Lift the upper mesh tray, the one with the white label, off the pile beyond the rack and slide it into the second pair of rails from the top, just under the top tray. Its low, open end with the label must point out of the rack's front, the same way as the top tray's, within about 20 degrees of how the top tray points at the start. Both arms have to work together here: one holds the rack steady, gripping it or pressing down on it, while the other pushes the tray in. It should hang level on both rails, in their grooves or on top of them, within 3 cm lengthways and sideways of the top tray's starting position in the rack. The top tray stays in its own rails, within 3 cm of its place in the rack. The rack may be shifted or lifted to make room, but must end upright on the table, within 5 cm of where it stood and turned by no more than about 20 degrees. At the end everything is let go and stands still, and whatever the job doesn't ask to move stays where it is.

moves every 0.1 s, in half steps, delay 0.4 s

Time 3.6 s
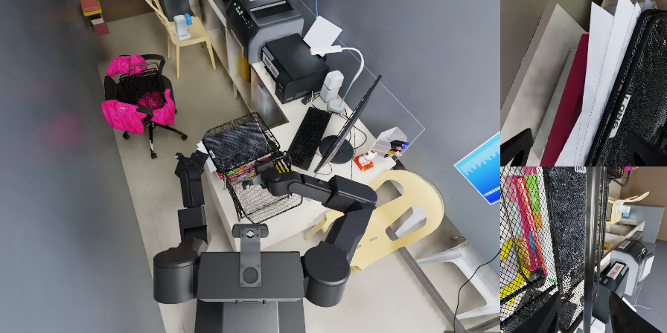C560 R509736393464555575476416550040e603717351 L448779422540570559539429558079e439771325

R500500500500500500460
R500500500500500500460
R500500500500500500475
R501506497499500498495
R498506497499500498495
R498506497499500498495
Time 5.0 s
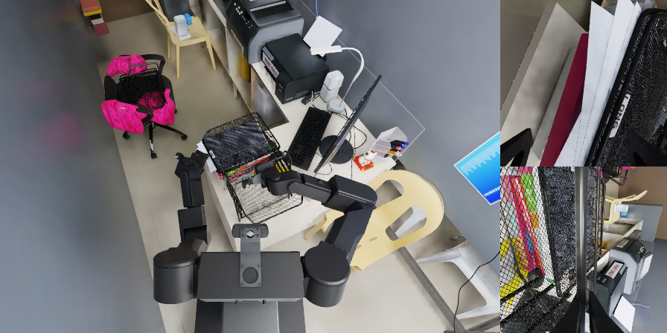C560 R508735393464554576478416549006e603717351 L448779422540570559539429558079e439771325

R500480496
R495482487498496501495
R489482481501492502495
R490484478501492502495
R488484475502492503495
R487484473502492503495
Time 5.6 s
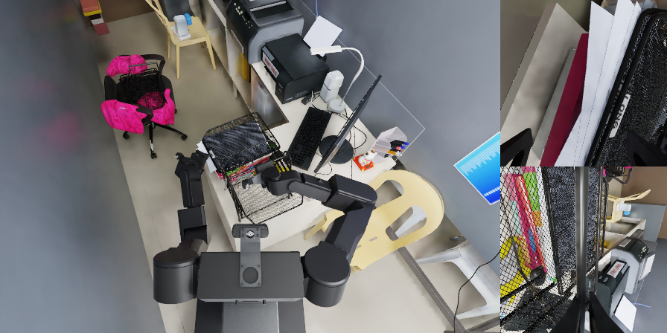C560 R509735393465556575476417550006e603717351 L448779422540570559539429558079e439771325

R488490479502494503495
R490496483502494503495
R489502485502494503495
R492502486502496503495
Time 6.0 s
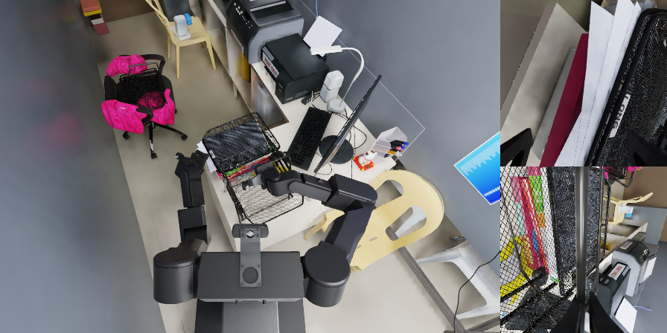C560 R508735390464557574474418551006e603716351 L448779422540570559539429558079e439771325

R494502485
R494502485e502498499
R494502485e502498499
R494502485
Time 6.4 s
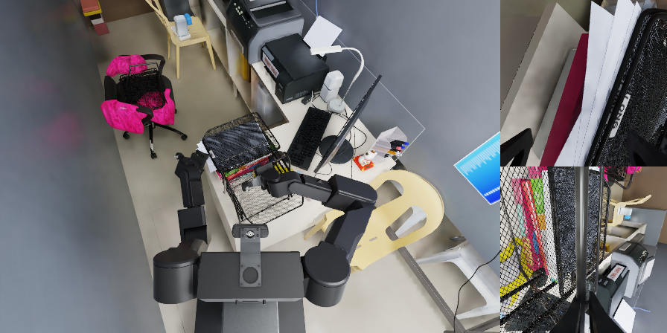C560 R508735390464556574474417550006e603716351 L448779422540570559539429558079e439771325

R494502485
R494502485
R493502483
R494502485
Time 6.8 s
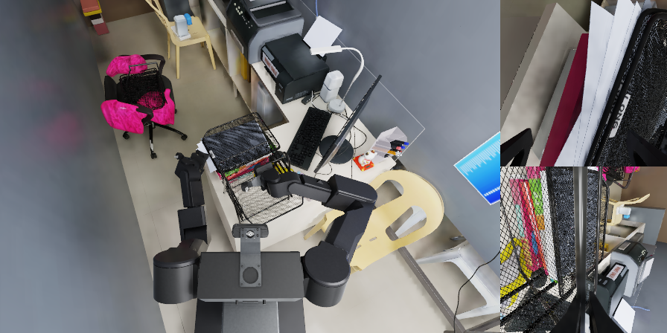C560 R508735390464556575475417550006e603716352 L448779422540570559539429558079e439771325

R493500483499494503540 L513510518
R494500482499494503540 L526520536
R500492479499498503540 L531524533
R507484484500500504522 L532520523
R507480484500500504509 L517522509
R511478487 L509522504
R507474484 L506524499e495502496
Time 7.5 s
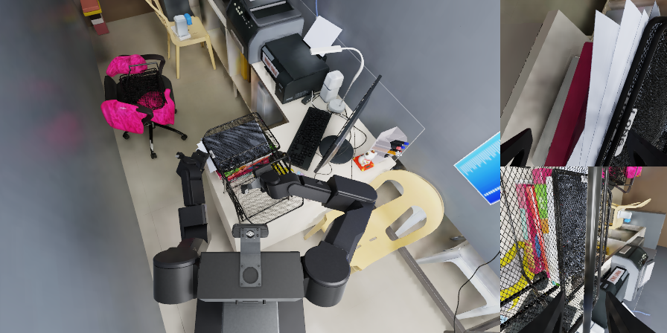C560 R507736388462556573473417549047e603716351 L450783427539571559540429558079e439770326

R509472483 L506528494495498496500e494502494
R496462486509498507500 L489522490497500499500
R485450490513496511500e500480507 L479522484501500497500
R465446500517494513500e486484515 L465524476506498494500
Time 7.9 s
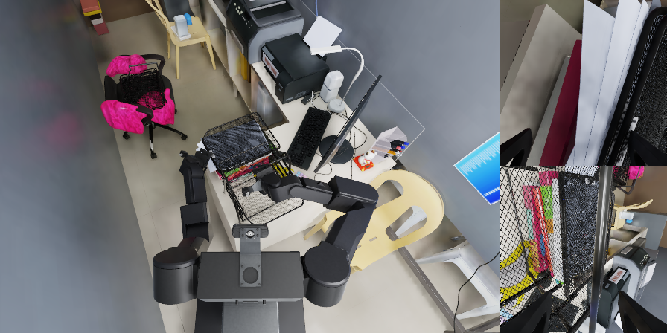C560 R508736385462558572472418551056e604716351 L451784429540569560540428556080e440769328

R455448506521492513500 L455524471508496490500
R441458502518490515500 L444524468510494489500
R445460505516490516500 L440524468509494492500
R447462508515492514500 L440524468509494492500
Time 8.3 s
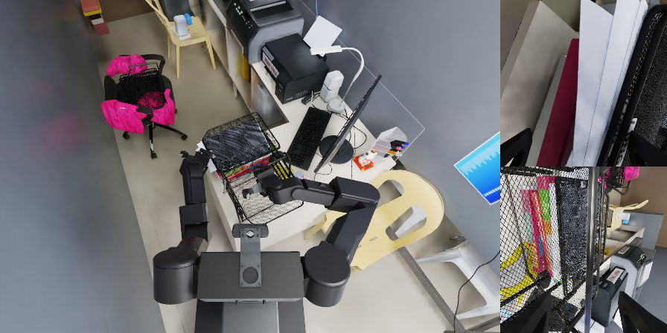C560 R507731383460554574475416548056e604715351 L451785429543566562539425553080e439770326

R450464510515494514500 L440526468509494492500
R448464514515494514500 L447516473513496490500
R451468515514496513500 L451506480515496489500
R449470516514496513500 L464504486516496488500
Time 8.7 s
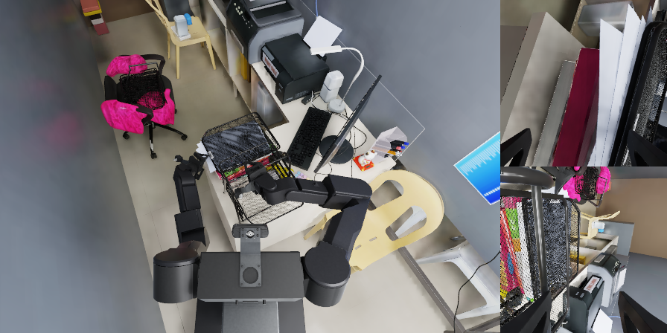C560 R497724383451540577479408534056e598715355 L445786425548556567533417546080e437773320

R448470514514494515500 L480500493519496484500
R451470515514494515500 L502492503521498481500
R454472516513496514500 L515484510525498479500
R470484513507498508500 L519496505513498486500
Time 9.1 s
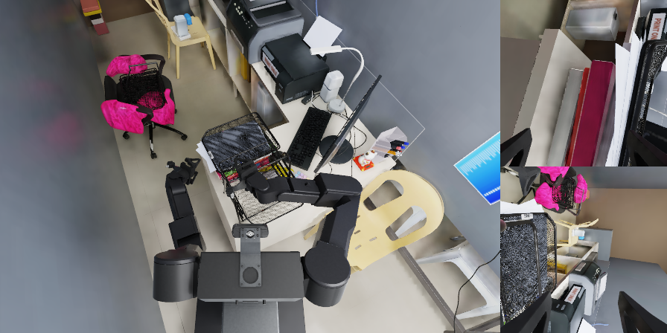C560 R487717384444527579485404522056e590717359 L436787422551545574527411536080e434775313

R474484511504498507500 L522498506511498487500
R473480513508498509500 L516484511517498485500
R469476514511498510500 L518488510516498484500
R481486511504498507500 L515498505507498489500
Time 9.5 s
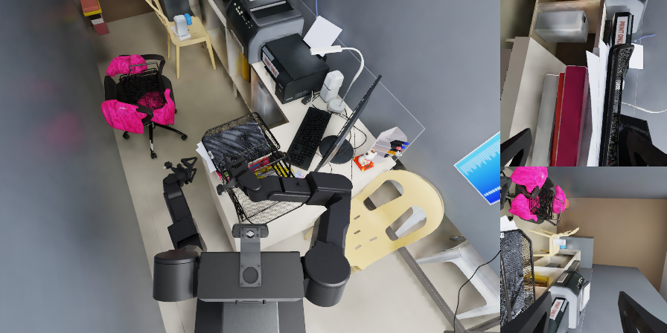C560 R477712385439514578492401511056e583718362 L436783423555526580517404520080e436776311

R488488512503500505500 L511494507506500490500
R488486512504500507500 L510486508511498491500
R483484510506500506500 L509486511511498491500
R484486509503500505500 L513486511508500490500
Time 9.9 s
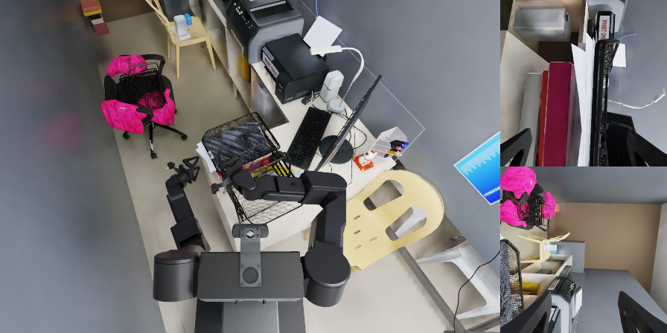C560 R472709386436507576495400506056e579719363 L439782424556514582509401511080e439777311

R487486510504500507500 L512486512508500490500
R488484512506500506500 L511484510510498489500e503498505
R488488512503500505500 L512488509508498490500e502498503
R492488510 L512498505
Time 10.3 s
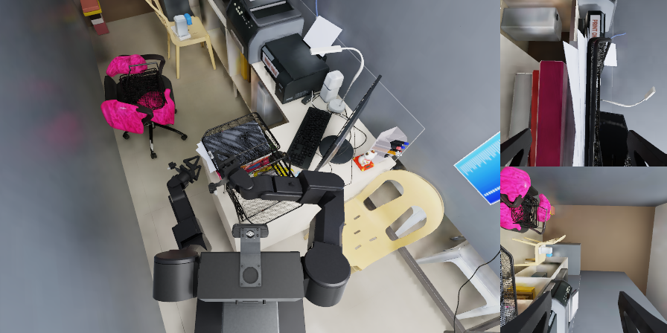C560 R469708387435504576497400503056e577719364 L440780425556508582506400506080e440777312

R498490508 L508502502
R501490509 L505498501
R501490509 L505496501
R501490509 L505496501
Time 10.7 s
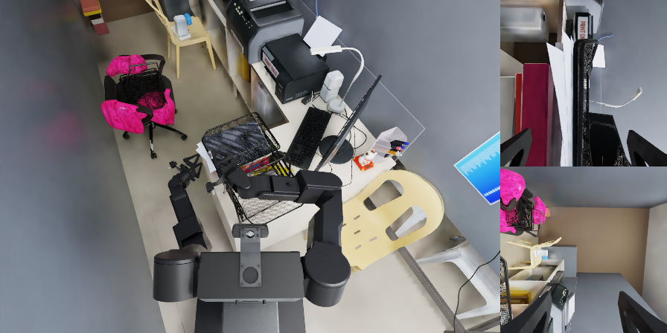C560 R467706387434501575499400501056e575719364 L441778426556500583500400500080e440777313

R501490509 L505496501
R501490506 L503496501
R501494502 L503496501
R501494502 L503496501
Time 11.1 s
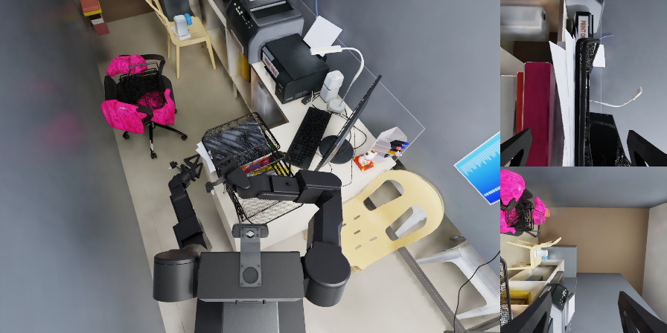C560 R467706387434501575499400501056e575719364 L441778426556500583500400500080e440777313

R501496502 L503496501
R501496502 L503498501
hold
hold
hold
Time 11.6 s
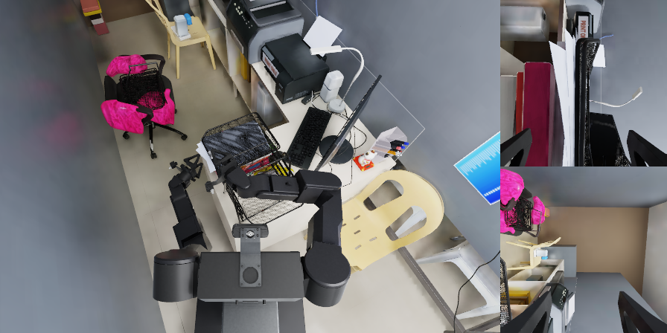C560 R467706388434501575500400501056e575719364 L441778426556500583500400500080e440777313

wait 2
L517512506487500510515
L534526510472500519515
L546520510471502522509
L538510510477502520500
L521500508489502513500
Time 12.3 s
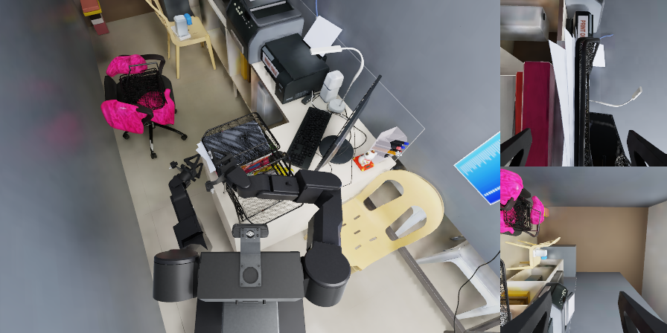C560 R467706388434500576500400500056e575719364 L442780427556502583501400503083e440777313

L513502506493500511500
L509516504490498511500
L511512503494500506500e488498503
L506512503e484498500
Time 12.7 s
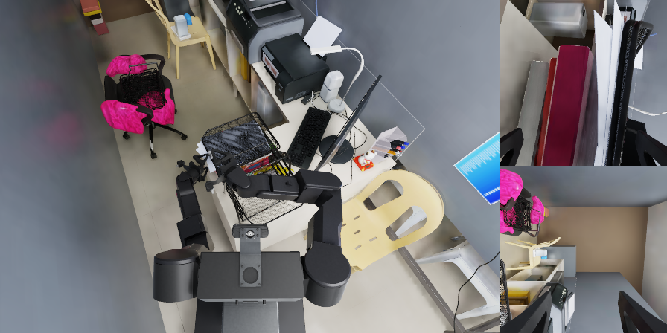C560 R467706388434500576500400500056e575719364 L449786428555526579513404523095e442776315

L497516499
L479522496
L481528495
L484528496
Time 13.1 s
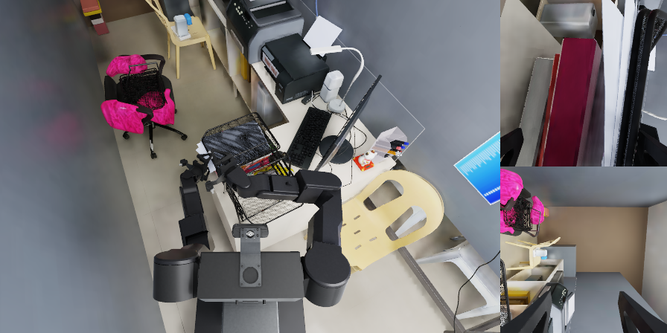C560 R467706388434500576500400500056e575719364 L453787430553532578518405527095e442776316

L485532495
L484528493494498501500
L484528493493498500500
L484526493494498501500
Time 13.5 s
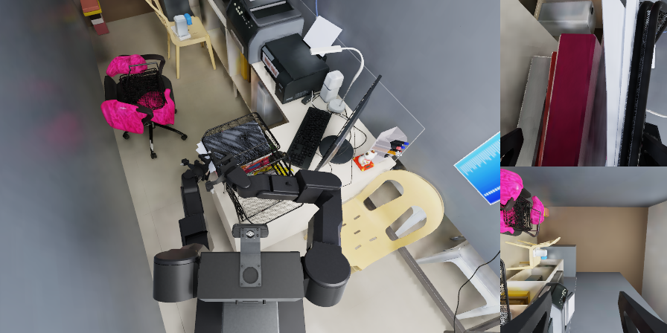C560 R467706388434500576500400500056e575719364 L454788430553531578518405525095e441775316

L484526493494498501500
L484526493492498502500
L483526491492498502500
L484522493494498501500
L487520494
L489520493
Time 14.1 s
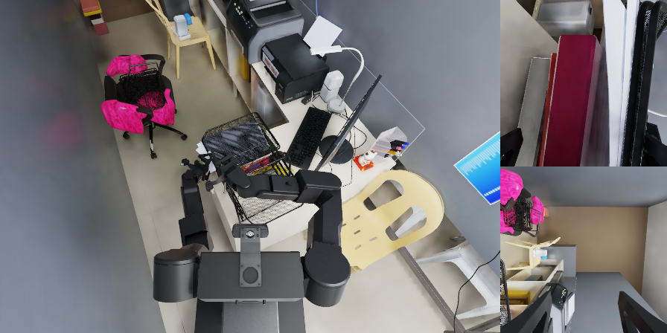C560 R467706388434500576500400500056e575719364 L454789430554531579518405525096e441775316

L482522490
L476526486
L468530481
L464532477494498501500
L456532472494498501500
L451530468493498500500
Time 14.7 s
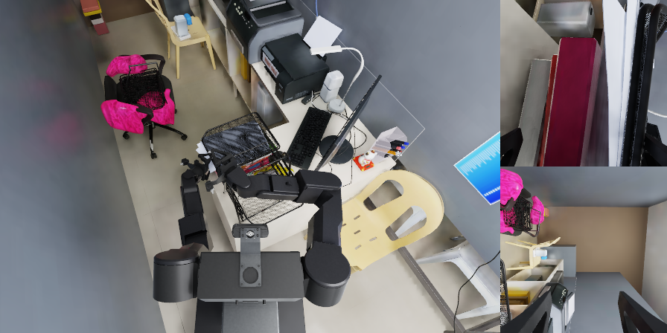C560 R467706388434500576500400500056e575719364 L453789431554531579519405525096e440775316

L444530463493496500500
L440530461494494501500
L440528461494494501500
L444528463494494501500
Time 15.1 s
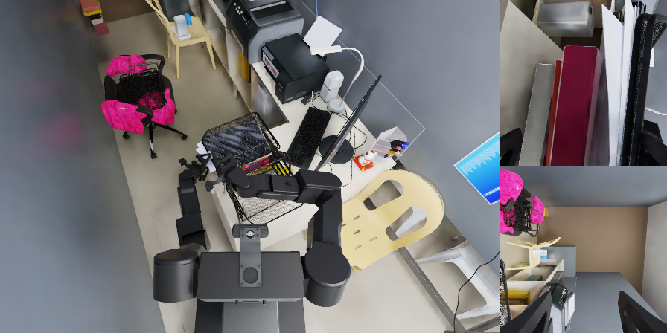C560 R467706388434500576500400500056e575719364 L450789430555531578519405524096e438775316

L450528467494494501500
L461528469494494501500
L464526470494496501500
L464526470494496501500
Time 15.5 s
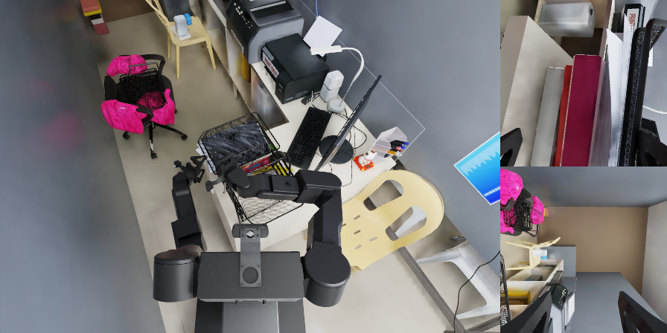C560 R467706388434500576500400500056e575719364 L443789426555530578519405524096e435775313

L461526472494496501500
L462526471494496501500
L473508481
L481496491
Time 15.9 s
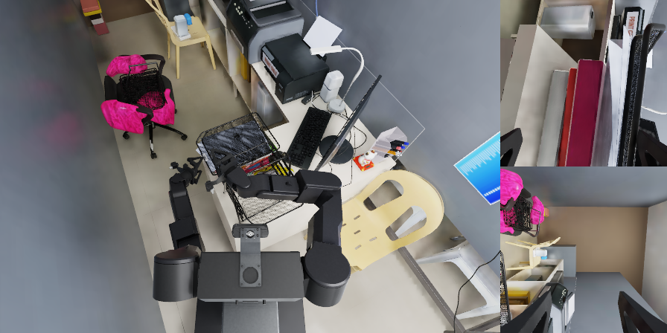C560 R467706388434500576500400500056e575719364 L440789425555531578519405524096e433776312

L483494494
L484496493
L487496494
L489496493
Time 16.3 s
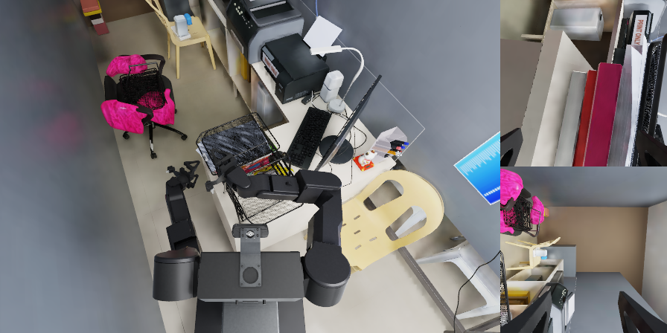C560 R467706388434500576500400500056e575719364 L436793422554534577519406528096e431776309

L489496493
L489496493
L493498495
L495494499
L496492500
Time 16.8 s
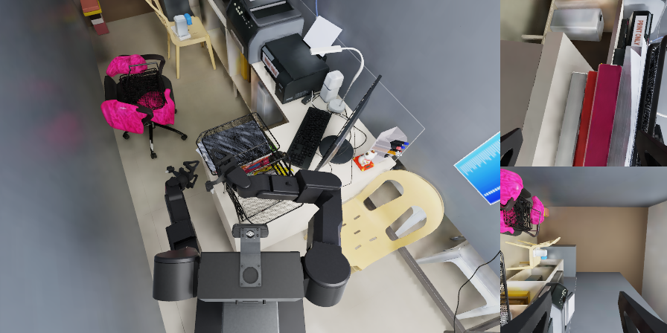C560 R467706388434500576500400500056e575719364 L435793421554534577519406528096e431776309

L497494499
hold
hold
hold
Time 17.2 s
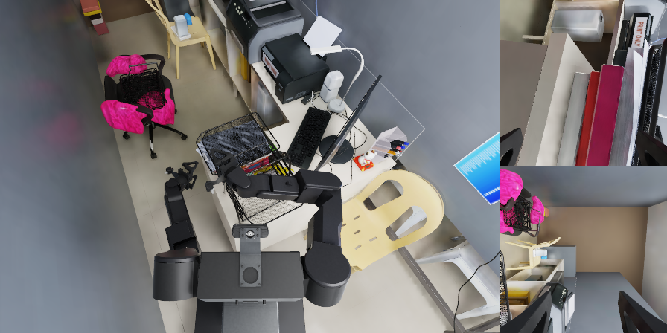C560 R467706388434500576500400500056e575719364 L434793421553534577519406528096e431776309

hold
hold
hold
L510476508505500497475
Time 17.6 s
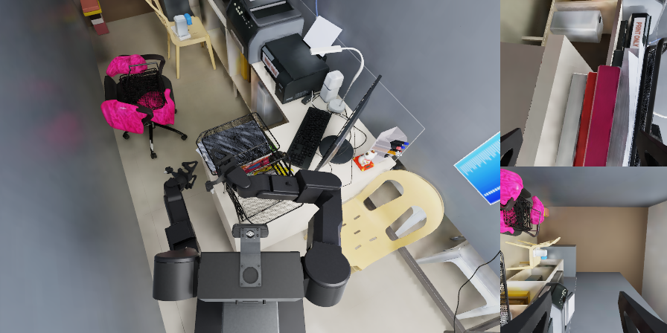C560 R467706388434500576500400500056e575719364 L434792421553534578519406528096e430776308

L518454515510500494475
L529442522512500493487
L546444527511500491500
L561462536509500492500
L566474542507502496500
L561496534
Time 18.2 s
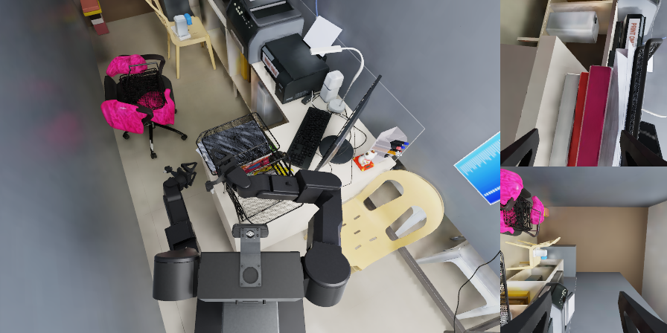C560 R467706388434500576500400500056e575719364 L434789421553531579518405526068e431776309

L556514528
L541528515
L529530511
L522528510
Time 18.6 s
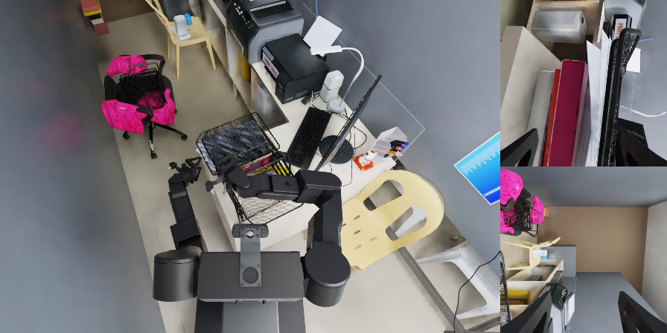C560 R467706388434500576500400500056e575719364 L442783426553525581514403520069e436777311

L521534508
L514536501495502499500
L506536494492502498500
L496534489492502498500
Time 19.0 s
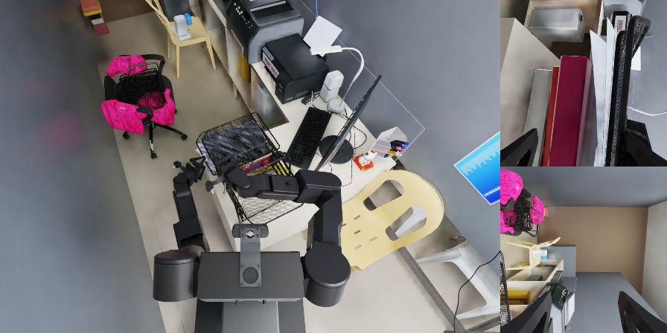C560 R467706388434500576500400500056e575719364 L445786428553523581515403518070e438776313

L485534483492502498500
L475534477493502500500
L464534475491500501500
L461532472491498501500
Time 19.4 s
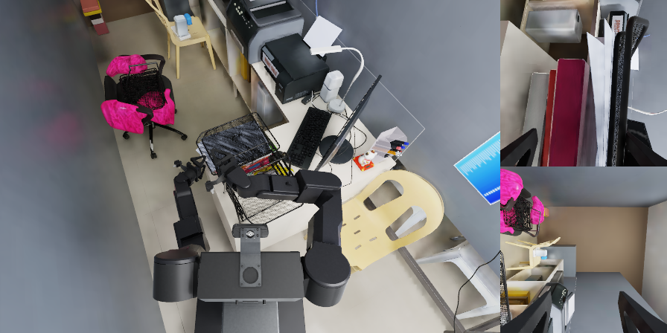C560 R467706388434500576500400500056e575719364 L445786428554522581514402517070e437776313

L455532471491496501500
L463526476495496499500
L473518481498498497500
L492504491505498493500
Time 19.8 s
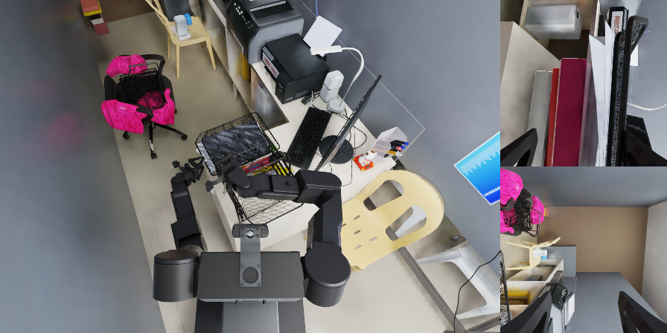C560 R467706388434500576500400500056e575719364 L442786426556522580515402517071e435776312

L506490503510498489500
L521478513514500487500
L532472519514500485500
L539472519513502483500
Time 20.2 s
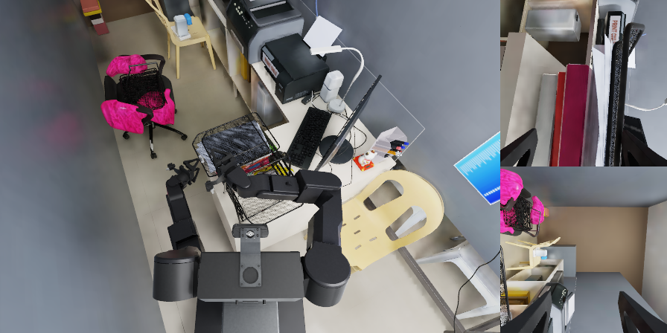C560 R467706388434500576500400500056e575719364 L437786424555519581512402514070e433776310

L535462524516502484500
L524472521511500491500
L516490516504500495500
L514502508
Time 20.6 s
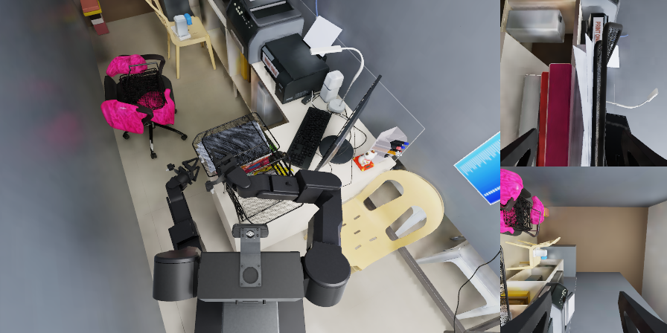C560 R467706388434500576500400500056e575719364 L438782424556508583506400506070e435777310

L514502508
L514500508
L514498508
L510498508
